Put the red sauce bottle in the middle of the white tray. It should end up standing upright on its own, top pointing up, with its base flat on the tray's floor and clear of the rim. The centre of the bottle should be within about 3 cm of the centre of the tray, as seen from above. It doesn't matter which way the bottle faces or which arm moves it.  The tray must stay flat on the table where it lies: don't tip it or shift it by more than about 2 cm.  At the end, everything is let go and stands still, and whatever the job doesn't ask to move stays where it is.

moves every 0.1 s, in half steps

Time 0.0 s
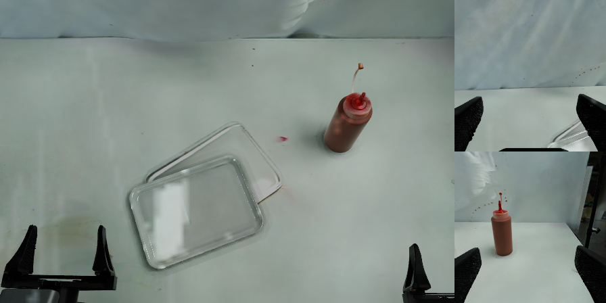C566 R587667281502510600600497498100 L437661288503500600600503497099

R495504512494498500500
R491510523490494501500
R481518551486490502500
R470520573486486502500
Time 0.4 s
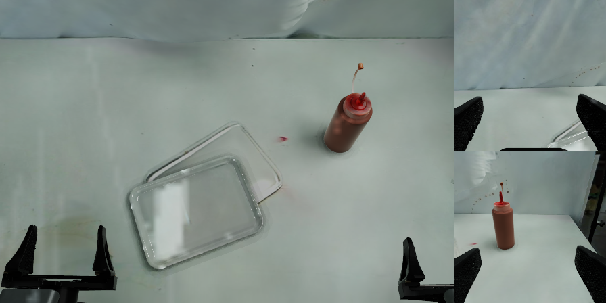C566 R586671286499518598600498501100 L437661288503500600600503497099

R462524596490484503500
R456526609494484502500
R456522617498486501500
R456518620501488502500
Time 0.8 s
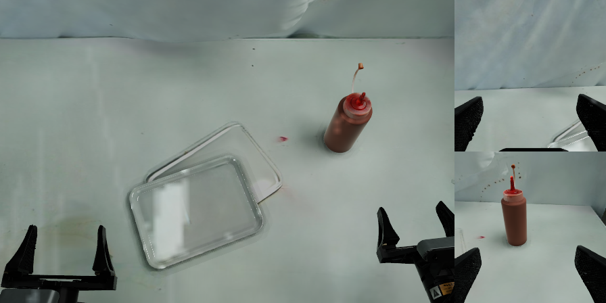C566 R579678303490527596599500510100 L437661288503500600600503497099

R455522623503490500500
R454526621503490500500
R458526610503492500500
R463522601503494500500
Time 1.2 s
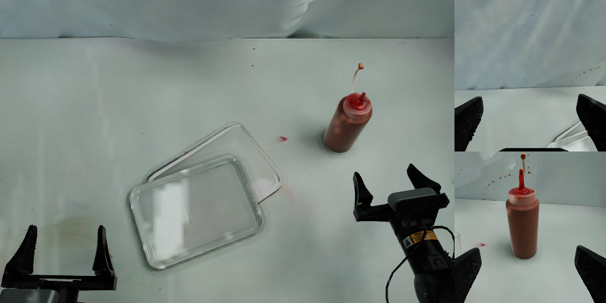C566 R572684322485530594599500515100 L437661288503500600600503497099

R468520583503494500500
R472518569
R478512551
R483508538
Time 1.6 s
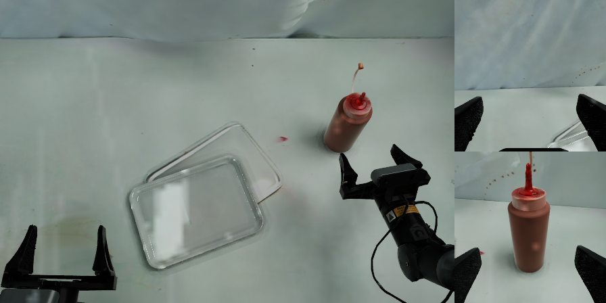C566 R569688332483530594598500517100 L437661288503500600600503497099

R490502522
R495498512
R495496507
R495496507
R497496505
R497496505
R497496505
R497496505
R497496505
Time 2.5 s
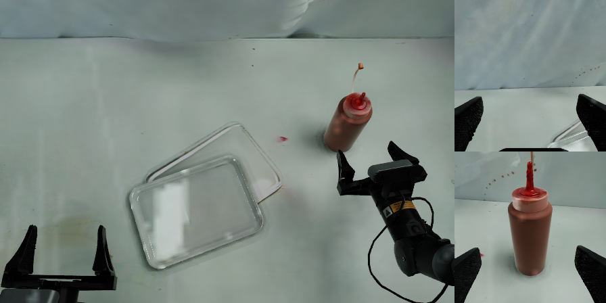C566 R568689333483530594598500517100 L437661288503500600600503497099

R497496505
R497496505
R498498504
hold
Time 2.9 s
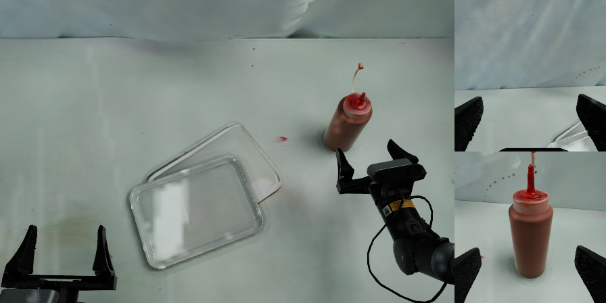C566 R568688334483529594598500518100 L437661288503500600600503497099

hold
hold
R499506514
R498512531
R496522554
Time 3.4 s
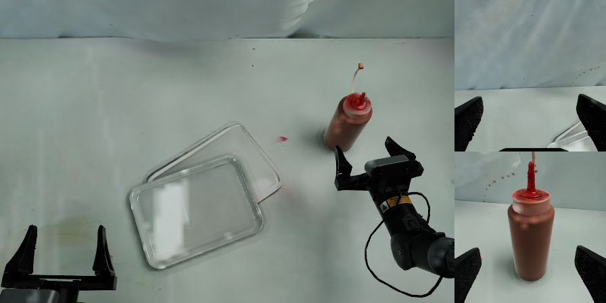C566 R567690337483529594598500518100 L437661288503500600600503497099

R496528569
R497522555
R496520554
R496522556
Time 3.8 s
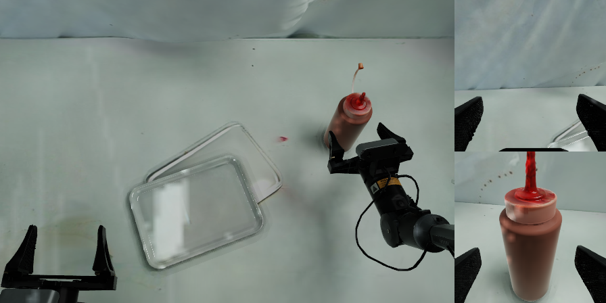C566 R566693348484528595599500517100 L437661288503500600600503497099

R494524555
R496524548
R497522534
R500518524
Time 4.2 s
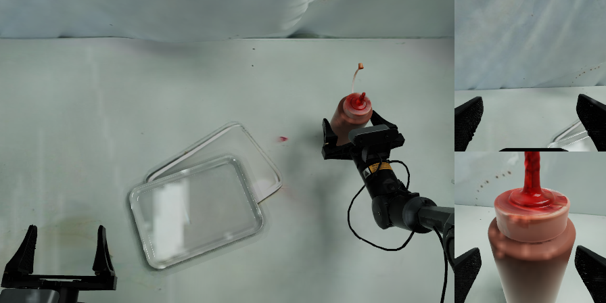C566 R564696355483527595598500517100 L437661288503500600600503497099

R500514513497500500460
R502510506497500500460
R503508500497500500460
R502504499497500500460
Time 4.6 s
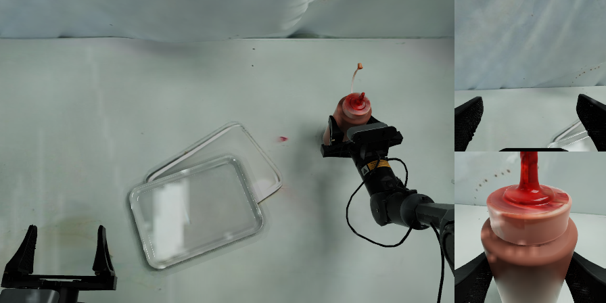C566 R564697357484528595599500517069 L437661288503500600600503497099

R502504499497500500460
R503504497497500500460
R503484500500500500490
R503464503501500502490
R503440503
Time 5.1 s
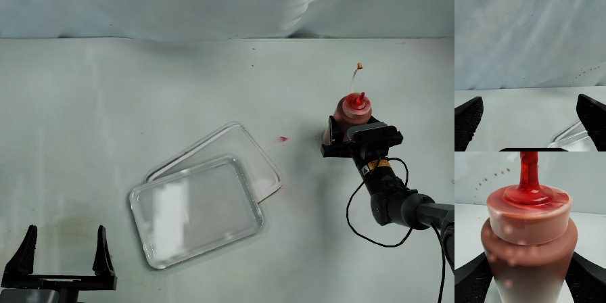C566 R564697356484530594599500517069 L437661288503500600600503497099

R503416503
R501410507508500501490
R501406510513500502490
R501424510515500503490
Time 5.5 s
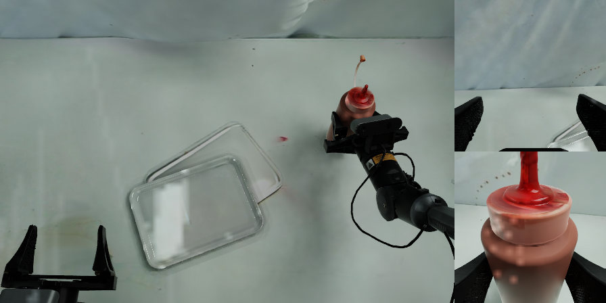C566 R564691356484533593598500517069 L437661288503500600600503497099

R501442510513500502490
R501452510513500502490
R501454510513500502490
R501452510514500504490
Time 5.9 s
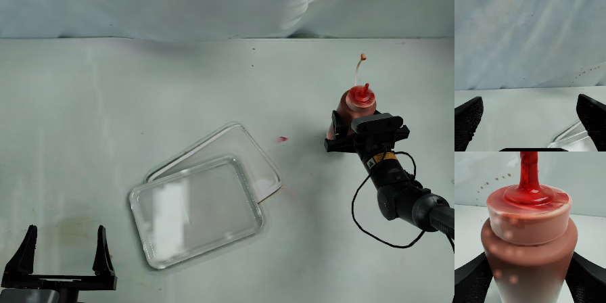C566 R564690356484533593598500517069 L437661288503500600600503497099

R501450510514500504490
R501450510514500504490
R501452510513500502490
R501450510513500502490
R501450510514500501490
R501450510515500503490
R501448510515500503490
R501448510515500503490
R501448510515500503490
R501448510515500503490
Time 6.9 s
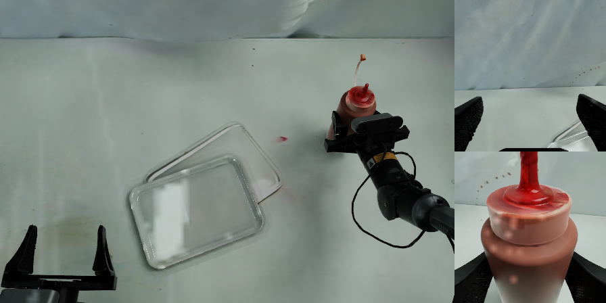C566 R564690356484533593598500517069 L437661288503500600600503497099

R501448510515500503490
R501456510513500502490
R501468507510500502490
R501484504
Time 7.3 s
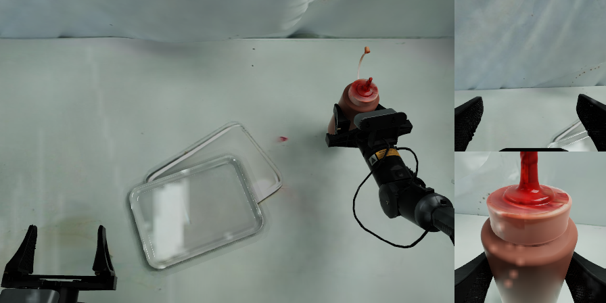C566 R564685357484528594598500517069 L437661288503500600600503497099

R501492502
R501494502
R501494502
R501494502
R501494502
R501494502
R483496493503496500490
R467496483501492502490
R429498463500482500490
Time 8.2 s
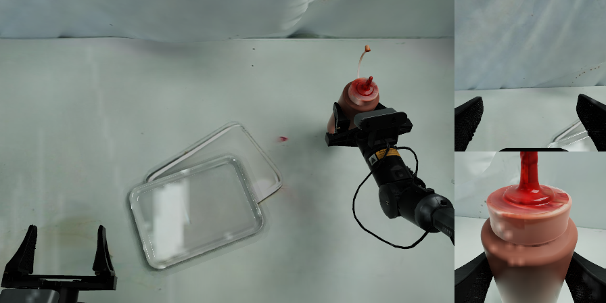C566 R563683356482526595598500519069 L437661288503500600600503497099

R395504445499474498490
R368510429497466500490
R357512423497462500490
R354510420497462500490
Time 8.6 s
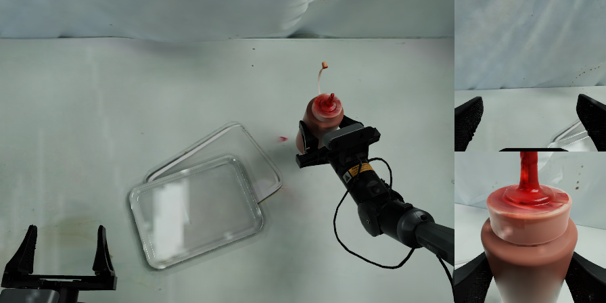C566 R542683346465527590593500536069 L437661288503500600600503497099

R354508420499462498490
R356508418499462498490
R357508417499462498490
R359510418497464500490
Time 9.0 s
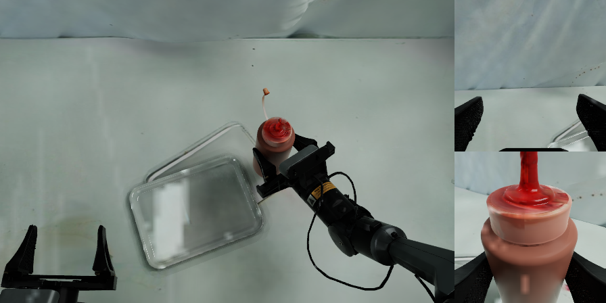C566 R518683333446526580583500556069 L437661288503500600600503497099

R358512421499464498490
R358520424497464497490
R361530424496466495490
R376546430492470494490
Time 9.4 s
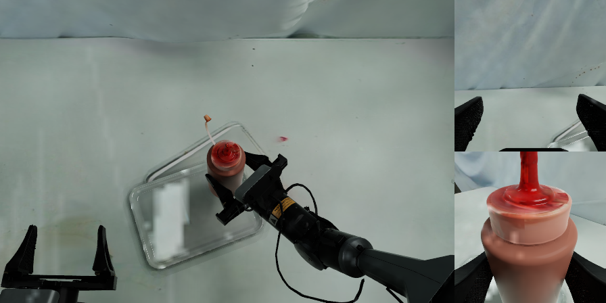C566 R494682322431524568570500571069 L437661288503500600600503497099

R389558435492474491490
R421568452492482491490
R446574465493488492490
R472568479495494494490
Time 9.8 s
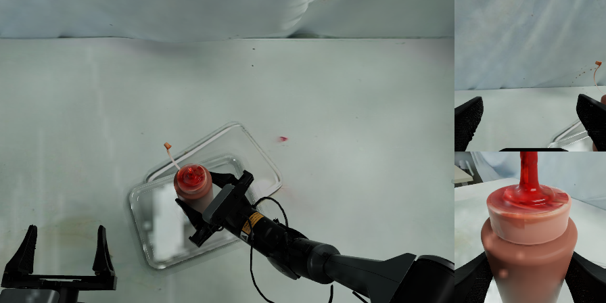C566 R482691314425528559562500579069 L437661288503500600600503497099

R484556487496496495490
R491544492
R492538494
R493528492
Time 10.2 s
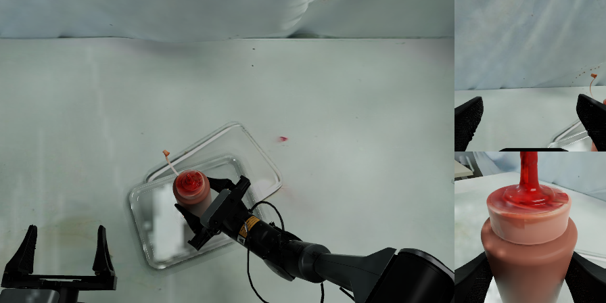C566 R481696314424529559562500579069 L437661288503500600600503497099

R493520492
R496518493
R496518493
R496518493
R498518491
R498518491
R498518491
R498518491
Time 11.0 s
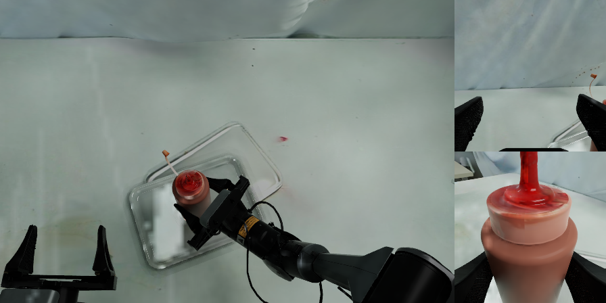C566 R480696314424528559561500579069 L437661288503500600600503497099

R498518491
R498516491
R499516493
R502516496
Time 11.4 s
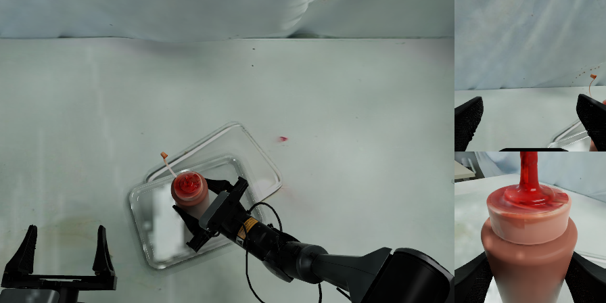C566 R480696314424527559561500579069 L437661288502500600600503497099

R503516497
R503516497
R503516497
R503516497
R502514499
R502514499
R502514499
R503514497
R503514497
R503514497
R503512497
R503514497
R503512497497500497532
R503512497497500497532
R503512497497500497526
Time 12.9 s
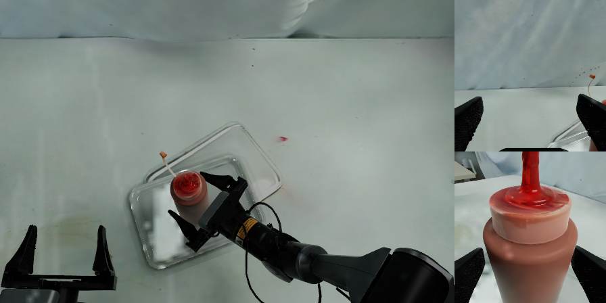C566 R479696314423527559561499580096 L437661288502500600600503497099

R503514497496500495507
R503516497496500495500
R503514497
R504514499
R516508488
R530502480
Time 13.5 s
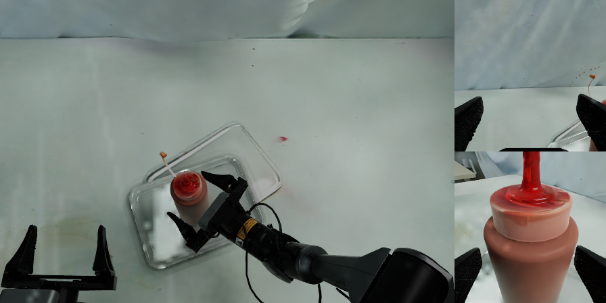C566 R480697313424527558561499580099 L437661288502500600600503497099

R560488456
R583472440
R589464434
R584466438
